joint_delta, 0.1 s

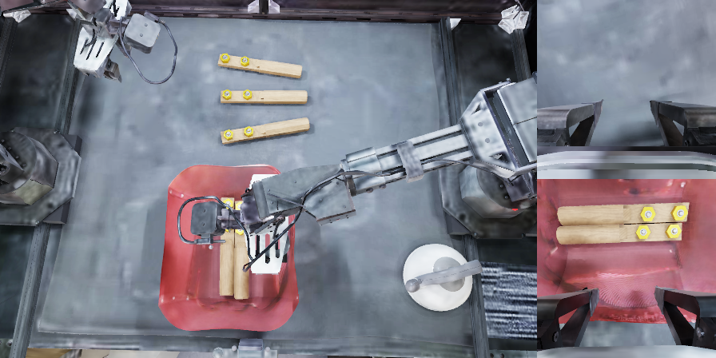R joints 14 22 -8 0 75 14, -120 -26 120, -1 1 -100, 100 2 -1, 57. L joints 47 -12 34 -6 65 61, 196 266 134, -2 -10 -99, -98 22 0, 48. Camera -246 -27 831, 30 1 -95, 3 -100 0

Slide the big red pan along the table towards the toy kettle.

R506557511505439507501 L500500500500500500501
